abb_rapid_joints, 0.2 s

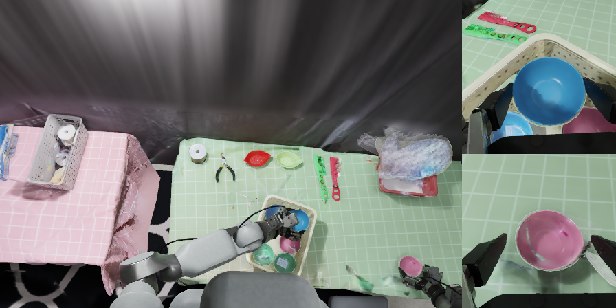R joints -91 31 13 48 57 18 -33, 225 -627 43, 61 11 -79, 17 -98 0, 100. L joints 42 -77 42 -75 -24 21 1, 367 -204 85, 33 -65 -68, -88 -47 1, 81. Camera 73 36 1485, 37 2 -93, 5 -100 0
T_ROB_R: MoveAbsJ [-91.3,31.2,13.0,48.5,57.5,18.4,-32.9], vmax, fine, tool0;
T_ROB_R: g_MoveTo 99.5;
T_ROB_L: MoveAbsJ [41.7,-76.6,42.2,-75.2,-24.3,21.3,0.6], vmax, fine, tool0;
T_ROB_L: g_MoveTo 81.1;

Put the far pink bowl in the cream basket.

T_ROB_R: MoveAbsJ [-86.0,33.7,11.0,43.5,55.2,18.4,-34.3], vmax, fine, tool0;
T_ROB_R: g_MoveTo 96.2;
T_ROB_L: MoveAbsJ [41.0,-79.0,44.0,-67.9,-24.4,16.9,1.1], vmax, fine, tool0;
T_ROB_L: g_MoveTo 60.0;
